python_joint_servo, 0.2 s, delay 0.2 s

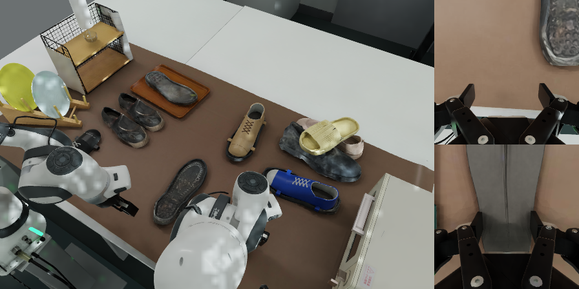R joints -18 -19 45 -161 22 145 5, 334 -268 16, 1 0 -100, 8 -100 0, 58. L joints -32 -31 -39 -161 -14 141 -57, 199 94 76, 18 -1 -98, 7 -100 2, 87. Camera -6 -375 965, 51 31 -80, 52 -85 1
right.servo_j([-0.309, -0.335, 0.783, -2.810, 0.381, 2.536, 0.079])
right.gripper.move(0.058)
left.servo_j([-0.563, -0.546, -0.675, -2.817, -0.244, 2.467, -0.994])
left.gripper.move(0.087)

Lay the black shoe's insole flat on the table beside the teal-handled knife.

right.servo_j([-0.314, -0.333, 0.789, -2.810, 0.381, 2.541, 0.077])
right.gripper.move(0.019)
left.servo_j([-0.390, -0.355, -0.917, -2.649, -0.062, 2.516, -1.220])
left.gripper.move(0.088)
